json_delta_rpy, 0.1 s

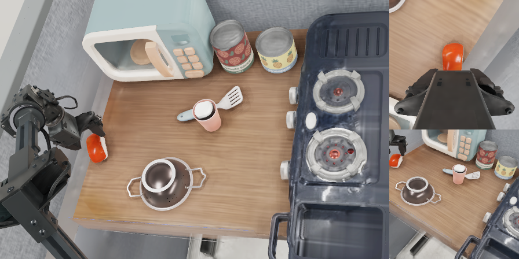R 328 254 39, 10 -8 -99, -46 88 -12, 44. Camera -10 -266 762, 41 36 -83, 19 -93 -31

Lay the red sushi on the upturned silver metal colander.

{"arm": {"position": {"x": 0.4, "y": -0.7, "z": -2.9}, "rotation": {"roll": -0.1, "pitch": 0.1, "yaw": 0.1}, "grip": 0.82}}
